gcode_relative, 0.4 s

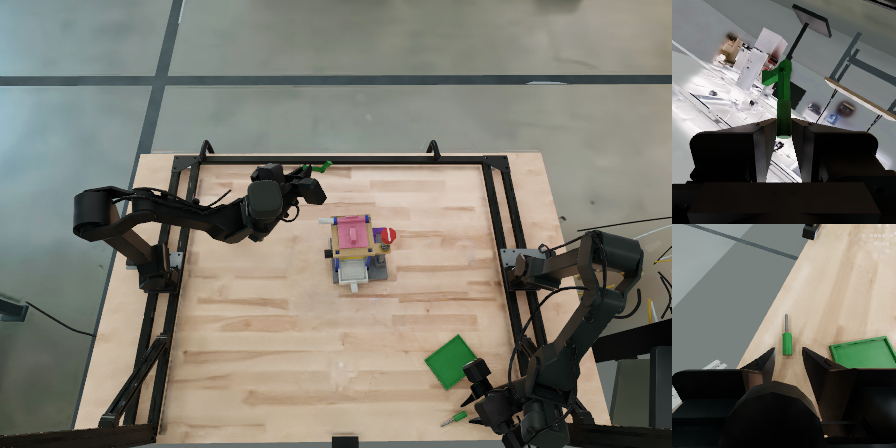R -311 -282 29, -25 56 -79, 91 41 1, 31. L 215 90 214, 85 -50 -15, 37 78 -50, 12. Camera -302 28 1027, 42 -1 -91, 0 -100 1

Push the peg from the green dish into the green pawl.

T1 G91 G1 X-2.2 Y4.5 Z-4.8 A0.0 B0.0 C0.0 S31.3
T2 G91 G1 X0.0 Y0.0 Z0.0 A0.0 B0.0 C0.0 S0.0
